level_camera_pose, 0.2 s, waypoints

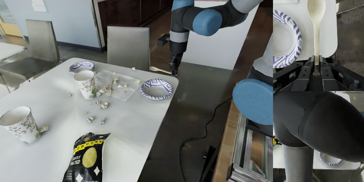R 166 385 635, 0 100 0, 52 -1 85, 9. Camera 457, -3 62 79, 100 4 0
R542596409500600500552499585009

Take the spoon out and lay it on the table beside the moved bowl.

R542597409500600500552500585000
